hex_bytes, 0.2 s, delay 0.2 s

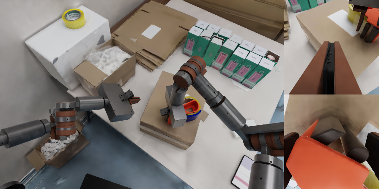R 137 721 297, 5 100 0, -14 0 99, 61. L -20 645 337, 73 58 36, 44 0 -90, 0. Camera 1678, 1 87 49, 100 -1 0

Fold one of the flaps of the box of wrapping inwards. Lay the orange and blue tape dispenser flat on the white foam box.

7FC8017A38008008000008279238167647FE88BFFF
